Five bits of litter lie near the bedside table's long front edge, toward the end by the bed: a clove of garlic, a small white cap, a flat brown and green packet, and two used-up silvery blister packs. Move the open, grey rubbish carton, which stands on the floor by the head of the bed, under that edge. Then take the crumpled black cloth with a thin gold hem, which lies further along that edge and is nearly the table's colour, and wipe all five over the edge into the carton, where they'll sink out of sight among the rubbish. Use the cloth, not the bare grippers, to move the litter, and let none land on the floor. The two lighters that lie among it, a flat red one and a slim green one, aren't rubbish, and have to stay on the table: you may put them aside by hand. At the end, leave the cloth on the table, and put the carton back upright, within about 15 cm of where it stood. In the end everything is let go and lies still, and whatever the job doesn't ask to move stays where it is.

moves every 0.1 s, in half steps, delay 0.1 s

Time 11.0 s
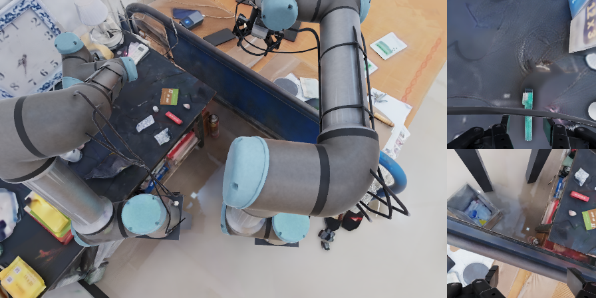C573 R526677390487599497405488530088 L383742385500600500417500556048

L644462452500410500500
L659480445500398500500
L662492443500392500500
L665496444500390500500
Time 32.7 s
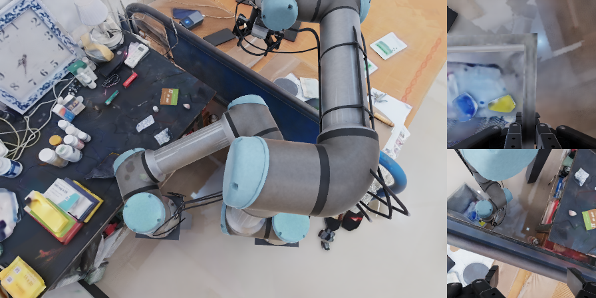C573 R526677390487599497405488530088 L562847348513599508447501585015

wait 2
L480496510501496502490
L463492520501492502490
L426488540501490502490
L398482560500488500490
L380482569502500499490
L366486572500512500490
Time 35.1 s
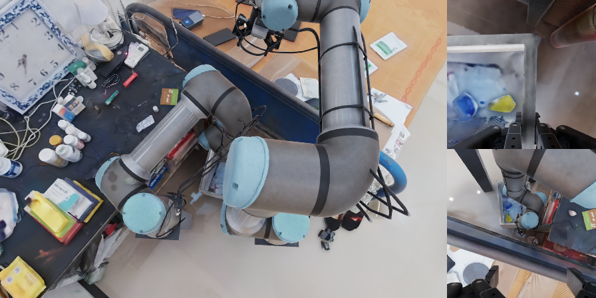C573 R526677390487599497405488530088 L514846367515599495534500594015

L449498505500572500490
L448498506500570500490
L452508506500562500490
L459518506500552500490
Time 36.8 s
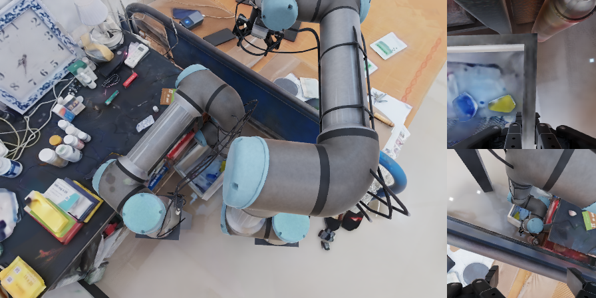C573 R526677390487599497405488530088 L506854369511599488572500569015

hold
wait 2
L498500501500500500540
L500500500500500500540
L501500502500500500540
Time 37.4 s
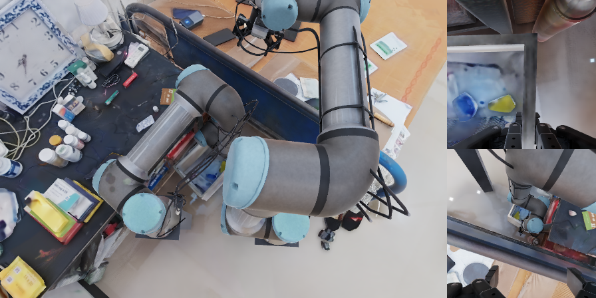C573 R526677390487599497405488530088 L506854369511599488572500569015

L501500502500500500540
L501500502500500500538
L501498502500500500524
L501498502500500500510
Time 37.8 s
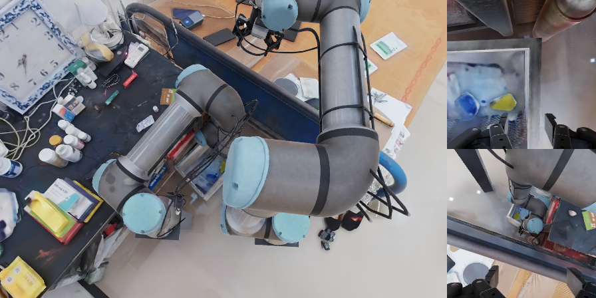C573 R526677390487599497405488530088 L506854369510599488572501569055

L501498502502500499507
hold
hold
hold
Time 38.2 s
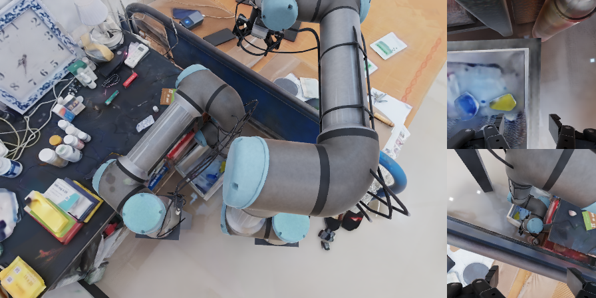C573 R526677390487599497405488530088 L506854369511599489572500569062

hold
hold
hold
hold
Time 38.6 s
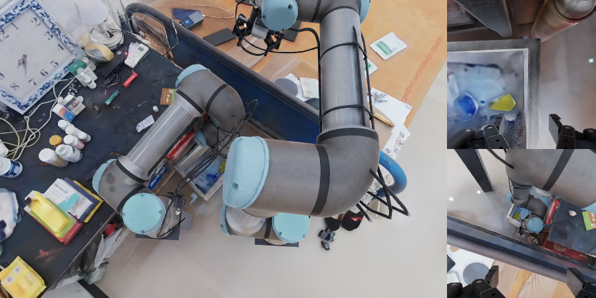C573 R526677390487599497405488530088 L506853369511599489572500569062

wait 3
L500482500
L500462500
L500420493499494503500
L502386487500486504500
L510362466506462510500
L514348447510440517500
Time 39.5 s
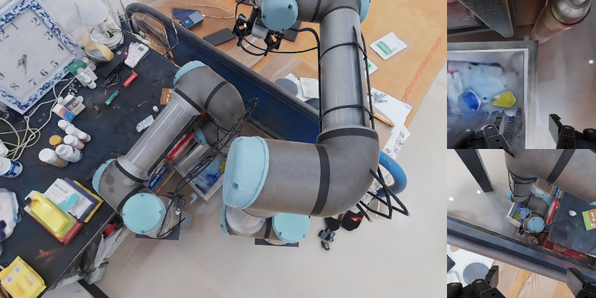C573 R526677390487599497405488530088 L506843368510599490570500572062

L512334432513422520500
L510322424514410522500
L496308428511410519500
L483296433508414514500
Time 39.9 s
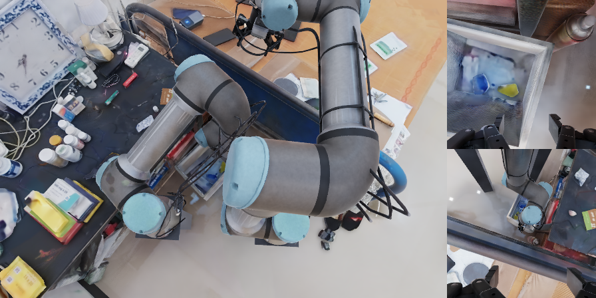C573 R526677390487599497405488530088 L508823360504600497543501590062

L469290442506422510500
L460286450503428505500
L453284454502432503500
L449284459501436502500
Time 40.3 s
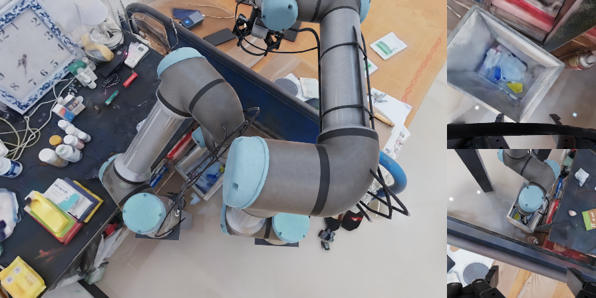C573 R526677390487599497405488530088 L505797354500600500511500599062

L447284460500436500500
L447284460500436500500
L444284459500436500500
L443284460500436500500
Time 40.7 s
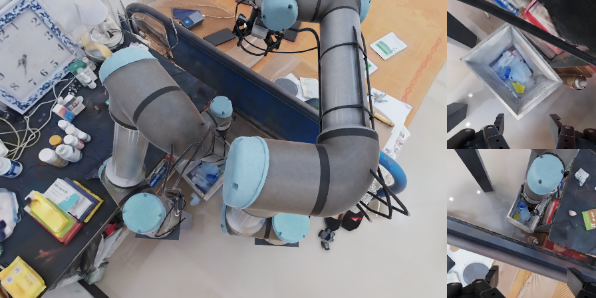C573 R526677390487599497405488530088 L499770349500600500484500599062

L431290456500438500500
L418296454498438501500
L392318449498442501500
L367338448498446501500
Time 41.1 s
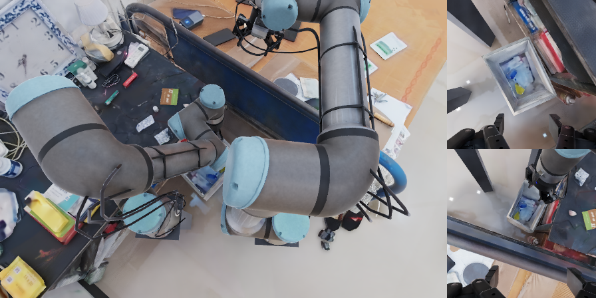C573 R526677390487599497405488530088 L491745344500600500459500591062

L342374444500452500500
L322406442500458500500
L308442444500466500500
L301468443500472500500
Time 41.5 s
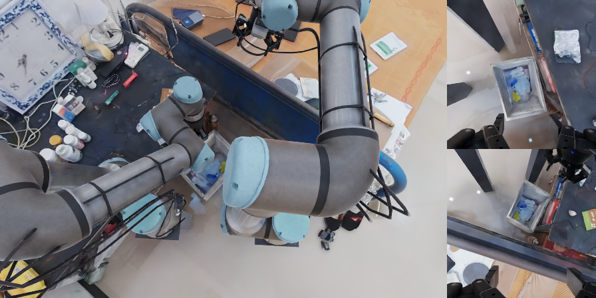C573 R526677390487599497405488530088 L472730338500600500442500582062

L297486444500476500500
L295496445500478500500
L294500443500478500500
L294502443500480500500
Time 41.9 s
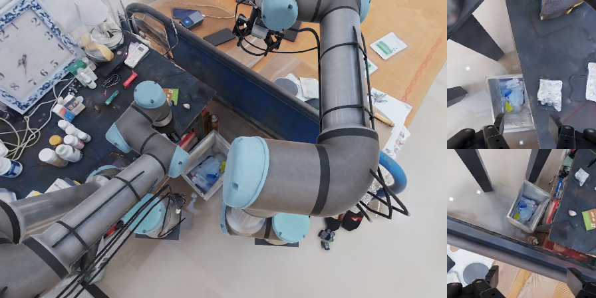C573 R526677390487599497405488530088 L450728333500600500435500576062

L294504443498480501500
L294504443498480501500
L294504443498480501500
L292504444500480500500
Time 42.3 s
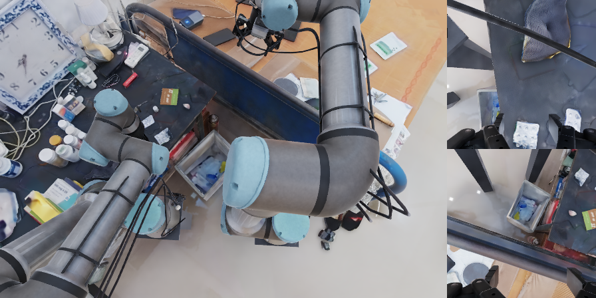C573 R526677390487599497405488530088 L422728326500600500428500570062

L293502446500480500500
L293502446500480500500
L302502448500480500500
L310502450500482500500
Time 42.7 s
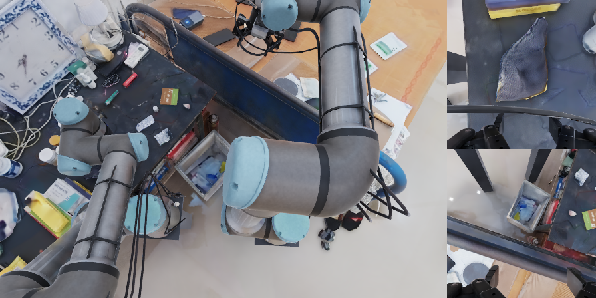C573 R526677390487599497405488530088 L398728320500600500423500563062

L337502456500484500500
L363502464500486500500
L405502476500490500500
L441502484
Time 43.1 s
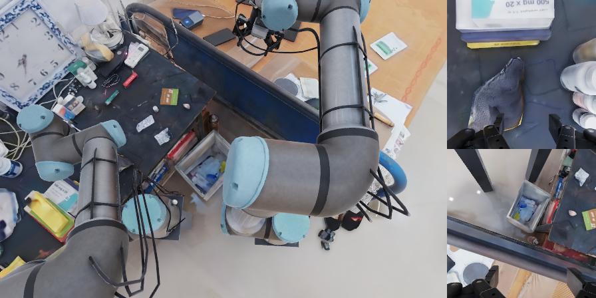C573 R526677390487599497405488530088 L379729315500600500419500558062

L467502492
L484502496
L492500498
L496500500
